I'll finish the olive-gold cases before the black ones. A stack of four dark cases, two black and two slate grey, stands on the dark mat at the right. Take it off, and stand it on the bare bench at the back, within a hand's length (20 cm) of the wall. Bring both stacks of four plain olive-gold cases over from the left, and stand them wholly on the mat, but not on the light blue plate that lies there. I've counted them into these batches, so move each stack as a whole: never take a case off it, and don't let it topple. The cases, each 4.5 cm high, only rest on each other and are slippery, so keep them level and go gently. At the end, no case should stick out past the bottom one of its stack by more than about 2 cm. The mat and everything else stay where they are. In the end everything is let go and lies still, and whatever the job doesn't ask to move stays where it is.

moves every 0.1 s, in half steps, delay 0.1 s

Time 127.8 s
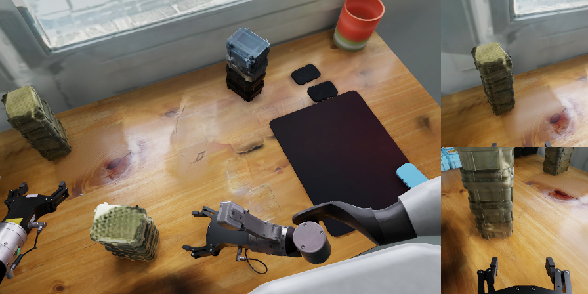C562 R478693293409538519521500598069e608633294 L406671311496555583600501504071e437661188

R486504474
R489504478500496500500
R495504488
R496504491
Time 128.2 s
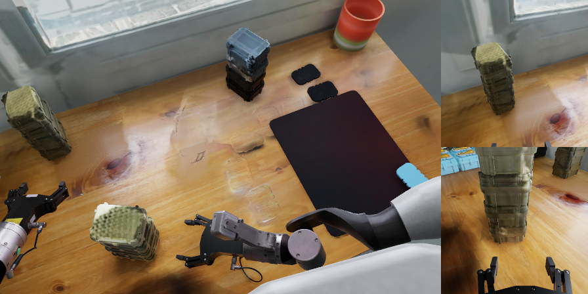C562 R476693289408537517518500598069e606635294 L406671311496555583600501504071e437661188

R495504488501498498500
R494502484
R491502485500496500500
R492502483
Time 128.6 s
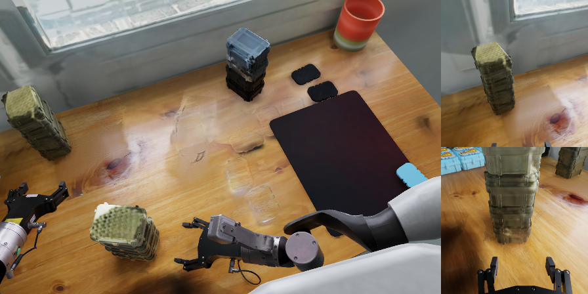C562 R474693287408537516517500599069e605635294 L406671311496555583600501504071e437661188

R496502491
R499502496
hold
hold
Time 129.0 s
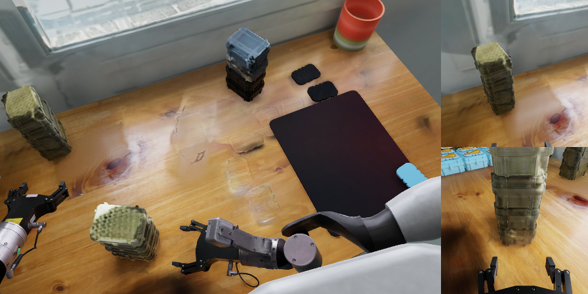C562 R474693285408537515516500599069e604636294 L406671311496555583600501504071e437661188

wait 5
R494504500
R488506499
R473510501500498500500
R458512501500496500500
R451508504
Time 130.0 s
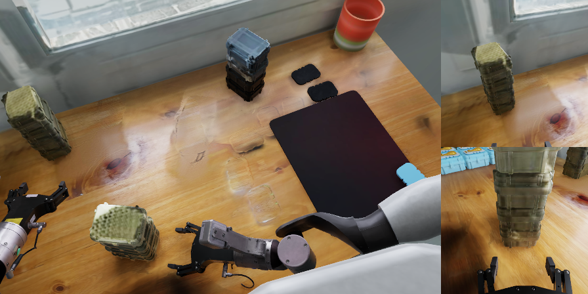C562 R470695285408537514515500599069e600638295 L406671311496555583600501504071e437661188

R450504508
R454502509
R459500508
R463498509
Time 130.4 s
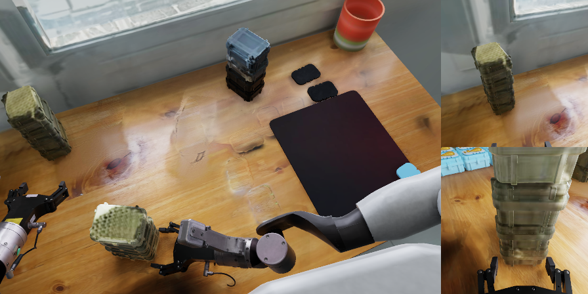C562 R461697285408537513514500599069e592641295 L406671311496555583600501504071e437661188

R467498508e479514492
R473496507e486514492
R480498505
R482498504
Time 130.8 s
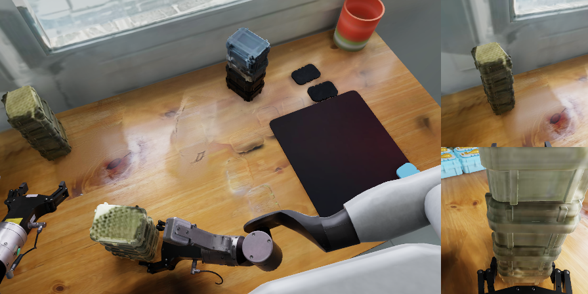C562 R455697286408537513514500599069e588643295 L406671311496555583600501504071e437661188

R489500503
R495500503500498500460
R499500504500500500460
R499498504500500500460
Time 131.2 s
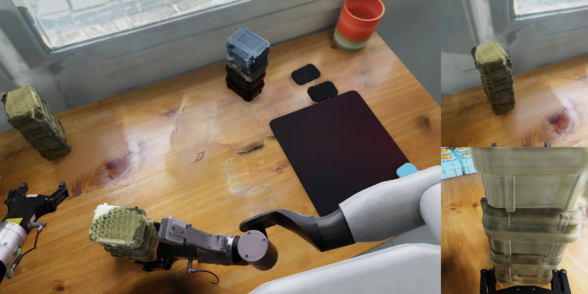C562 R453697286408537512513500599062e586644295 L406671311496555583600501504071e437661188

R499498504500500500460
R499498504500500500460
R499492504
R501488504
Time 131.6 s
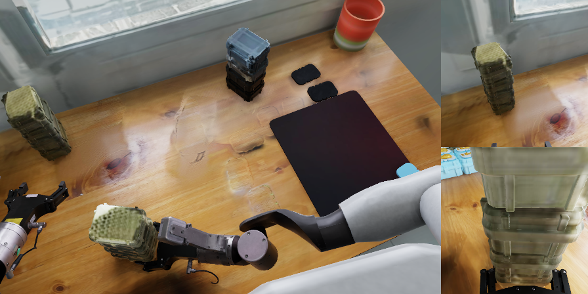C562 R453697286408537512513500599062e586643295 L406671311496555583600501504071e437661188

R501484504
R499480504
R497482505
R495486505
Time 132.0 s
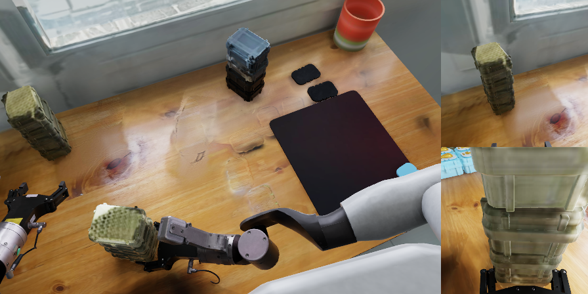C562 R454696286408538512513500599062e587643295 L406671311496555583600501504071e437661188

R497488505
R497490505
R497488505
R497490505
R497490505
R497490505
R497490505
R497490505
R497490505
R497492503
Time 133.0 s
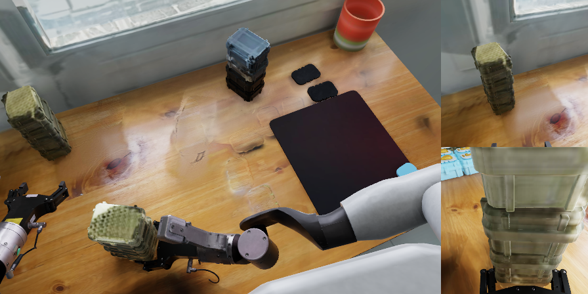C562 R453695286408538512513500599062e587643295 L406671311496555583600501504071e437661188

R499496502
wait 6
R506498502
R512500503
R529500508
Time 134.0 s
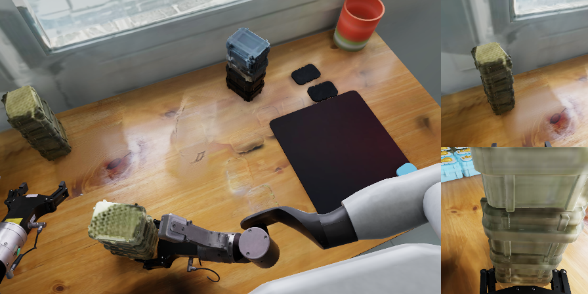C562 R454694287408537512513500599062e588642295 L406671311496555583600501504071e437661188

R543502509
R559504513500502500490
R568504516
R549506509
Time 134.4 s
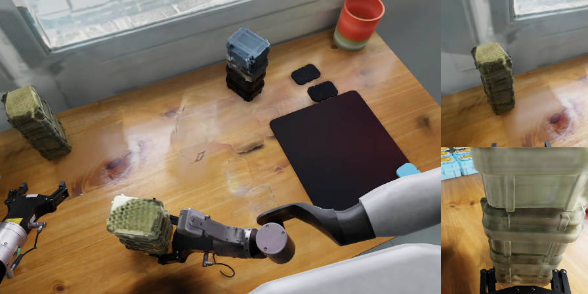C562 R463693290408536513514500599062e596640295 L406671311496555583600501504071e437661188

R549508511e547490486
R561502512e558486482
R554506514
R555506512499504498490
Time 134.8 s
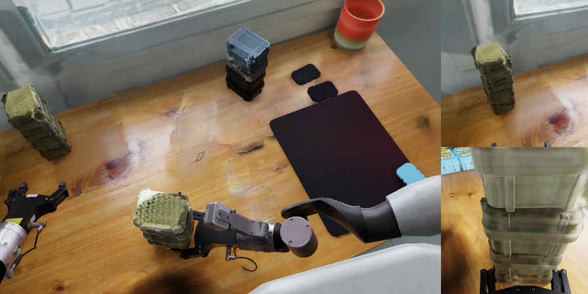C562 R474694293408537513514499599062e606636293 L406671311496555583600501504071e437661188

R561502510
R553508510
R553508510
R563504511
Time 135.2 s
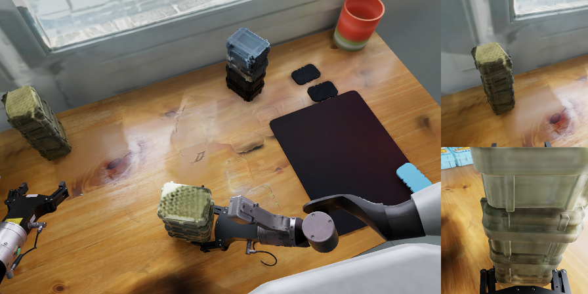C562 R484694296408537515515500599062e615631291 L406671311496555583600501504071e437661188

R555508512
R555506512e540482475
R563500513498502499490e545476471
R554506514
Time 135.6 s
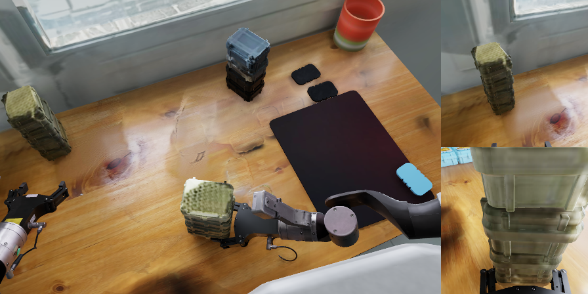C562 R495693298408537514515500599062e622627287 L406671311496555583600501504071e437661188

R553506512
R563502513
R557508513
R557508513
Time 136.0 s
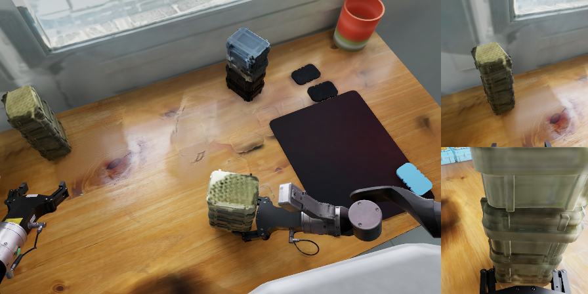C562 R506693302408537515516500599062e629621282 L406671311496555583600501504071e437661188

R563504513498502499490
R556508515
R557506511
R565500511
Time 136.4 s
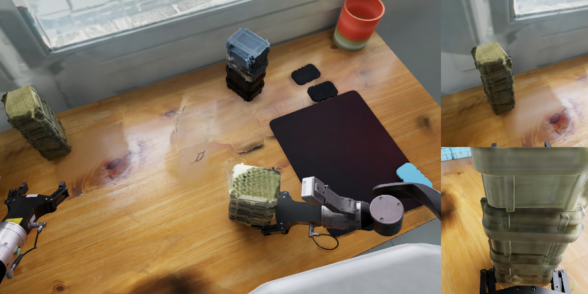C562 R517692305408536516517500599062e634616279 L406671311496555583600501504071e437661188

R558504515
R556504515499504498490
R564502515
R556506515
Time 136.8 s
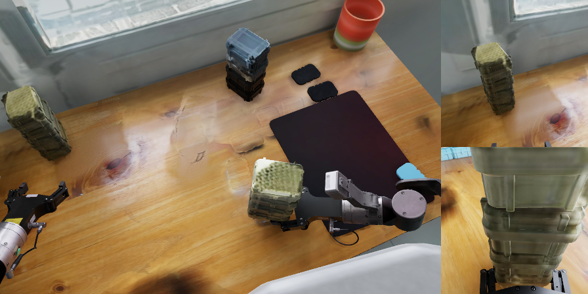C562 R528691307408536516517500599062e638610275 L406671311496555583600501504071e437661188

R559508513
R567506514
R558510515
R557508513499504498490
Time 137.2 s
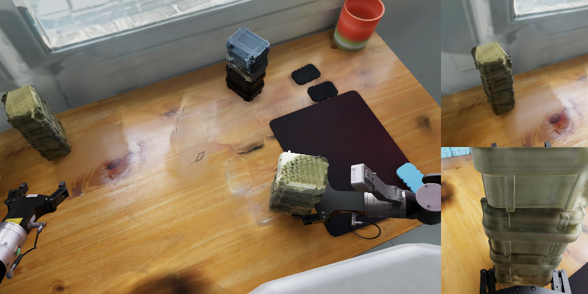C562 R539691311408536517518500598062e641606271 L406671311496555583600501504071e437661188

R565506513
R559510513
R559510513
R567506514498504499490
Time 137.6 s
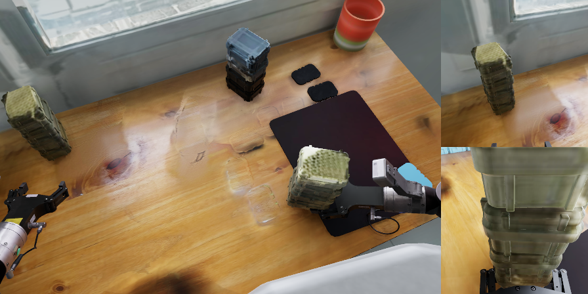C562 R550691313408536517518500598062e642603269 L406671311496555583600501504071e437661188

R559510513
R557510511
R559506512
R556508515
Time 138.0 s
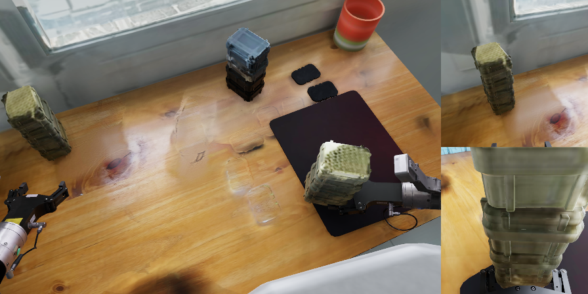C562 R560691316408536518519500598062e643602268 L406671311496555583600501504071e437661188

R545508510
R540508506
R536510505
R524508502
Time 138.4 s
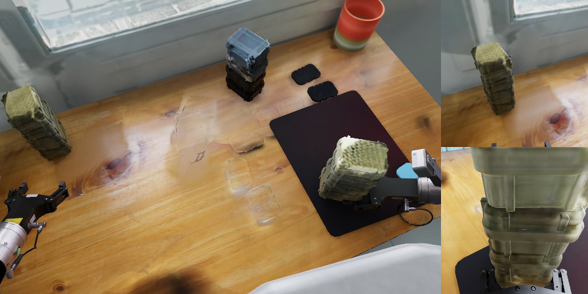C562 R568691319409536518520500598062e643601267 L406671311496555583600501504071e437661188

R518512501
R515516500
R515518500
R513516499
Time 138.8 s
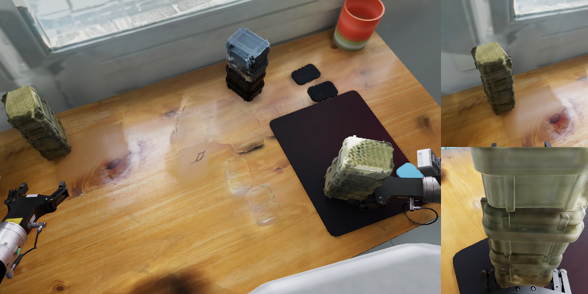C562 R571693319409536519520500598062e643602268 L406671311496555583600501504071e437661188

R509518498
R505520497
R505516497
R504510499498504499514
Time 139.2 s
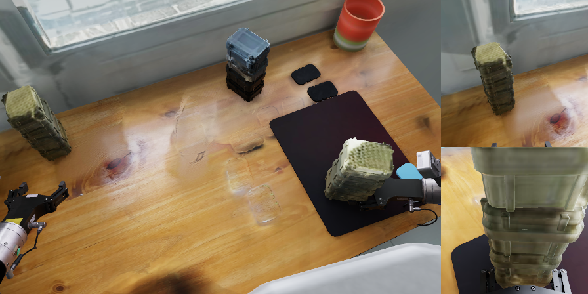C562 R572695320409536518520500598062e642603269 L406671311496555583600501504071e437661188

R504506499498502499509
R503506495498500499507
R505508497
R505508497
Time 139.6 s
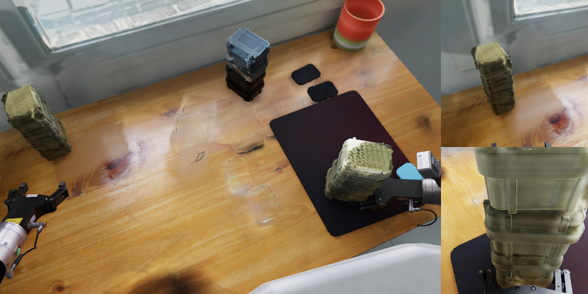C562 R572695320409536519520500598069e642604269 L406671311496555583600501504071e437661188

R505508497
R505508497
R505508497
R505508497
R503506497
R502504499
hold
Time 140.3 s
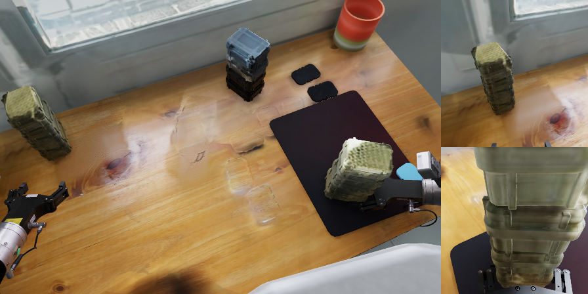C562 R573696320409536519521500598069e642604269 L406671311496555583600501504071e438661188

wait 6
R511498497 L498508508502496501500
R522496495 L496516515504492499500
R535494495 L496536532509484498500
R539494494 L492548545512476501500
